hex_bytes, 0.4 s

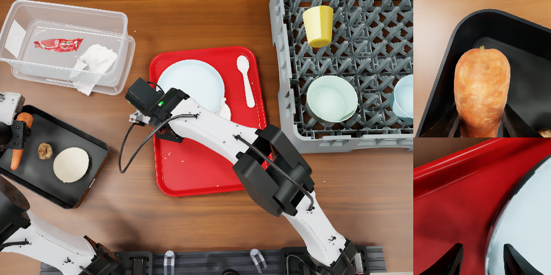R -67 860 314, 5 95 32, 23 -32 92, 33. L -467 851 279, 2 93 36, 99 3 -12, 33. Camera 891, 1 95 30, 100 -1 0

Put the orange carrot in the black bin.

7F87FF801800800800A767F7800805800800800FFF
